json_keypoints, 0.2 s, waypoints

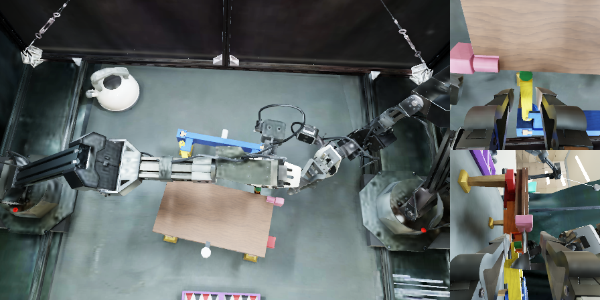R 21 -177 127, -59 80 3, 5 0 100, 34. L 53 -99 114, 28 -3 -96, 11 99 0, 27. Camera -184 -12 924, 35 0 -94, 4 -100 1
{"right": {"points": [92.0, -273.0, 123.8, 19.4, -176.5, 100.4, 22.1, -176.6, 154.5]}, "left": {"points": [18.9, -95.6, 228.7, 55.4, -75.9, 113.7, 50.1, -122.3, 113.6]}}

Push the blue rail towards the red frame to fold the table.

{"right": {"points": [91.2, -273.2, 123.5, 18.5, -176.7, 100.0, 21.3, -176.7, 154.1]}, "left": {"points": [22.9, -93.4, 224.2, 60.9, -73.2, 109.6, 56.3, -120.5, 109.6]}}
